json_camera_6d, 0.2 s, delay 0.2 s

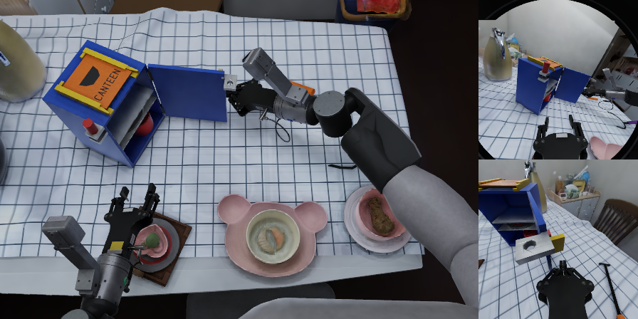R -25 -150 881, -78 -24 58, 49 -81 32, 0. L -197 64 754, 12 -77 62, 95 -10 -31, 55. Camera 856, 0 -37 -93
{"right": {"position": [-0.025, -0.150, 0.881], "rotation": [-0.388, -0.534, -0.751, 0.490, -0.810, 0.322], "gripper": 0.000}, "left": {"position": [-0.197, 0.064, 0.754], "rotation": [-0.302, -0.624, -0.721, 0.946, -0.100, -0.309], "gripper": 0.055}}

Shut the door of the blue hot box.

{"right": {"position": [-0.025, -0.150, 0.881], "rotation": [-0.388, -0.535, -0.751, 0.491, -0.809, 0.323], "gripper": 0.000}, "left": {"position": [-0.249, 0.056, 0.703], "rotation": [-0.084, -0.633, -0.770, 0.890, 0.299, -0.343], "gripper": 0.036}}
